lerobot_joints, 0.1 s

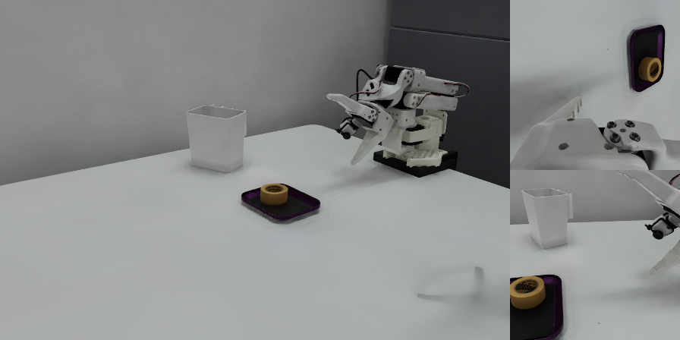R joints 0 -102 88 66 -3, 141 -2 51, 58 1 -81, 81 -11 58, 115. Camera 738 603 340, -52 -77 -35, -83 56 0
{"j1.pos": -0.3, "j2.pos": -101.9, "j3.pos": 88.5, "j4.pos": 66.3, "j5.pos": -3.4, "grip.pos": 100}

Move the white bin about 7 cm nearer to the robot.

{"j1.pos": 2.3, "j2.pos": -91.0, "j3.pos": 85.1, "j4.pos": 59.3, "j5.pos": -4.5, "grip.pos": 91}
